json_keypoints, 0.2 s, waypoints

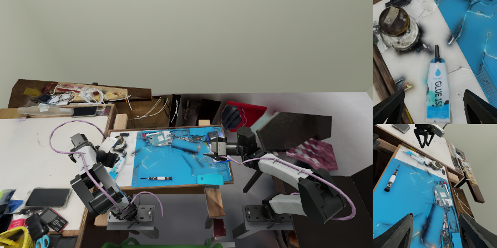R 239 -34 203, 19 94 -28, 85 -2 52, 49. L 246 423 106, 41 -18 -89, -42 -91 -1, 64. Camera -178 40 989, 57 2 -82, 0 -100 -2
{"right": {"points": [215.9, -146.6, 236.5, 209.4, -33.0, 184.9, 268.7, -34.4, 221.0]}, "left": {"points": [196.7, 444.5, 212.9, 229.1, 385.1, 105.4, 263.8, 461.1, 106.3]}}

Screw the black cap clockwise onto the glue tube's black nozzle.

{"right": {"points": [215.7, -146.6, 236.3, 209.1, -33.0, 184.6, 268.6, -34.5, 220.8]}, "left": {"points": [185.9, 444.7, 234.4, 216.9, 382.3, 128.0, 252.5, 458.7, 126.9]}}
